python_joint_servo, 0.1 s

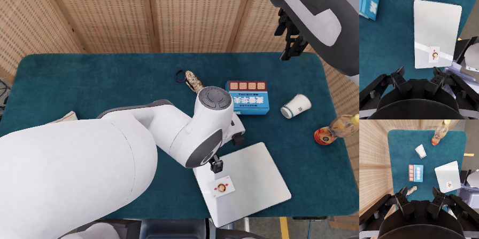R joints -22 -1 22 -106 0 105 40, 560 -243 391, 0 0 -100, -99 -10 0, 74. L joints -26 3 -18 -143 -12 142 -16, 308 -86 131, -14 -6 -99, -89 -43 16, 85. Camera 133 -20 868, 37 5 -93, 9 -100 -2
right.servo_j([-0.379, -0.009, 0.387, -1.848, 0.003, 1.839, 0.694])
right.gripper.move(0.074)
left.servo_j([-0.457, 0.061, -0.322, -2.488, -0.204, 2.478, -0.278])
left.gripper.move(0.085)

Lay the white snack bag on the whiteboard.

left.servo_j([-0.417, 0.078, -0.286, -2.468, -0.156, 2.457, -0.163])
